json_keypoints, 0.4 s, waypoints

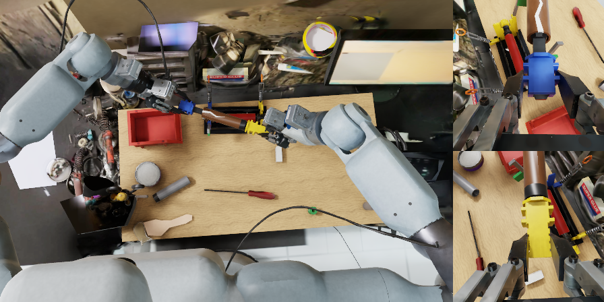R 367 -272 367, 19 49 -85, 93 -38 -1, 23. L 448 -73 358, -26 -67 -70, -92 38 -1, 35. Camera 145 -157 1460, 16 -1 -99, -7 -100 0
{"right": {"points": [344.0, -330.6, 468.4, 347.5, -263.4, 366.7, 387.3, -279.7, 366.4]}, "left": {"points": [479.5, 6.4, 442.2, 422.6, -63.0, 358.0, 473.3, -83.9, 358.8]}}

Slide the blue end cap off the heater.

{"right": {"points": [344.2, -330.6, 468.4, 358.4, -267.8, 366.6, 376.9, -275.4, 366.5]}, "left": {"points": [502.3, 70.3, 454.8, 462.8, -6.9, 371.2, 481.4, -14.1, 371.5]}}
